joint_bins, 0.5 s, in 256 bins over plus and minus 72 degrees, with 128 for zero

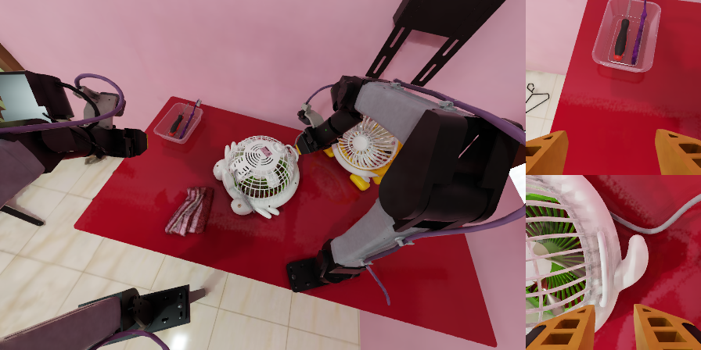R joints -14 101 77 -62 -22 -29, 339 -253 109, 16 35 -92, 30 -91 -29, 24. L joints 5 82 61 -27 14 15, 392 226 171, 66 -18 -73, -27 -96 0, 59. Camera 25 -7 568, 46 -19 -87, -20 -97 10

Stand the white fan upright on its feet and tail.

130 130 124 136 128 130 64 128 128 128 128 128 128 163
